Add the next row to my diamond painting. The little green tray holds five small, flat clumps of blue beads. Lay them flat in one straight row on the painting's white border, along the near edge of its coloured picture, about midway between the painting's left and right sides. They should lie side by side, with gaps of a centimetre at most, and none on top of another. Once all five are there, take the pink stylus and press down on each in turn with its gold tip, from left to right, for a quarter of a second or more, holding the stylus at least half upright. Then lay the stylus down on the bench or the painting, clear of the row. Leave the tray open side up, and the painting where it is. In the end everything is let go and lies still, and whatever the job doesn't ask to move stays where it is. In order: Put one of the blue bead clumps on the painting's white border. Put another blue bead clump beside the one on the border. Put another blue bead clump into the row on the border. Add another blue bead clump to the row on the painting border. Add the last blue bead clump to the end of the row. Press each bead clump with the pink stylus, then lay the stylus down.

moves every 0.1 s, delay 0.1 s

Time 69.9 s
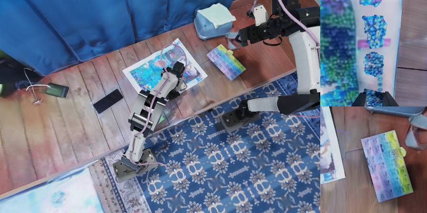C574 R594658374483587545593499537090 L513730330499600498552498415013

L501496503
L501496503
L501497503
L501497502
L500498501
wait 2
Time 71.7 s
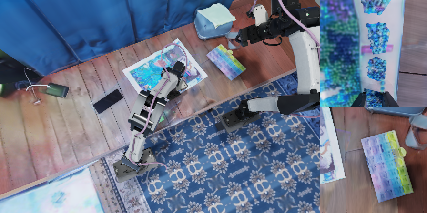C574 R594658374483587545593499537090 L514730331500600499552500415013

L499507496
L499505498
L500503499
L500502499
L500502499
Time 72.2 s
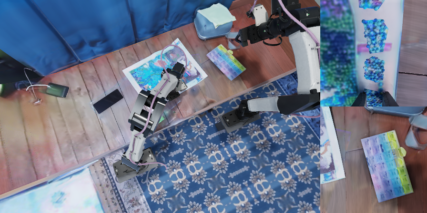C574 R594658374483587545593499537090 L513731330500600499552499415013

L500502499
hold
hold
hold
hold
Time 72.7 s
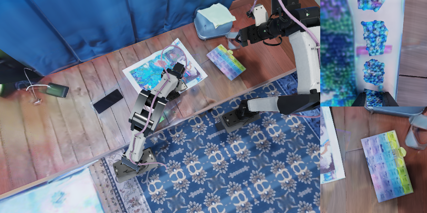C574 R594658374483587545593499537090 L513732330500600499552499415013

R495505500501498501460 L500499500500500500510
R489509500502496501460 L500499500500500500510
R476521500503494502460 L500499500500500500507
R464527501504491503477
R451536503506491504486 L500493500
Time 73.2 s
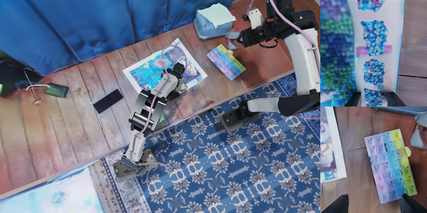C574 R590663373481588543591499541036 L513732330500600499552499415022

R445540507508492504500 L500488500
R439544510510492505500 L499472499500499499500
R438542513512493506500 L499456501
R437540516513494508500 L486441497503493497500
R436541518512494508500 L472429493505488495500
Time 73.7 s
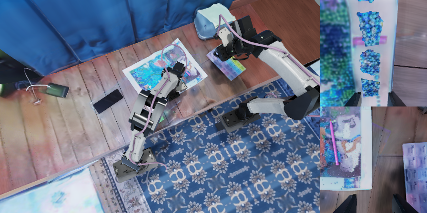C574 R568684370471587541582500557028 L513729329498600496552498415022

R434543518511495508500 L453435483506482494500
R433544517510495508500 L437449476506478493500
R434544515510495509500 L430465470505475493540
R435545515510495509500 L433471471505475492540
R451545514509497509500 L437471476508475492540
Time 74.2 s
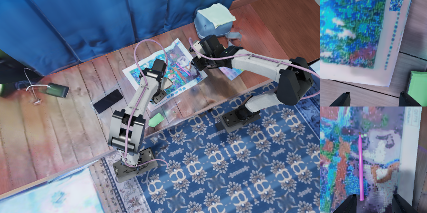C574 R545707372463583541574500567028 L492710321504600504570500429051

R466544513509498508500 L439469479510475491530
R481532511508500507500 L440470478511476492520
R487520510507501507500 L440471478511478493506
R488505509506501506500 L449475479509482494500
R491499507505501505500 L456478480508486495500
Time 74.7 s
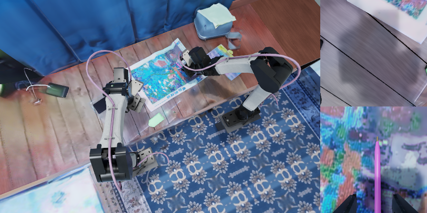C574 R536724374458580543572499570028 L465700312507598516591500459089

R494499504503501503500 L471484485506493496500
R497501501 L481488489504498497500
R498503500 L493491494503501498500
R499504499 L499492497503502498500
R499504499 L501492499504502498500
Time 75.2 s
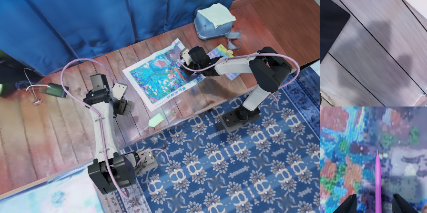C574 R534723375456577546572500570028 L453696307507598520595499469089

R500504499 L501492500504501498500
R501502500 L501492500504500499500
L500492500504500499500
L500493500503500499500
L500495500
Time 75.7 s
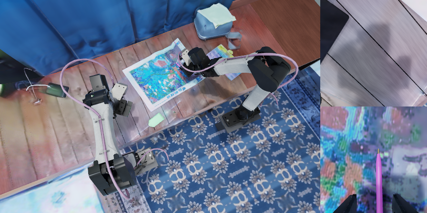C574 R534724375456577546572500569028 L454695307508597522595499468089

L501498501
L500498501
L500498502
L499498502
L499498502
L499498502
L499499502
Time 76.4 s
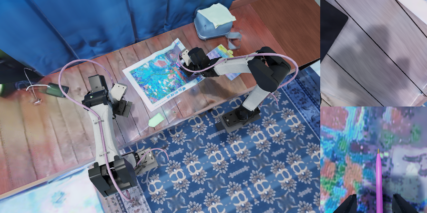C574 R534724375456577546572500569028 L454695307509597522595498468089

hold
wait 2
R502508502
R503517503
R503520503
R501519502
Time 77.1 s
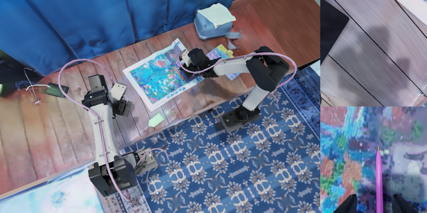C574 R535727375457578546572499569028 L454694307509597523595498468089

R498510504
R496504505502499502500
R496502504502499502500
R498504503
R499504502
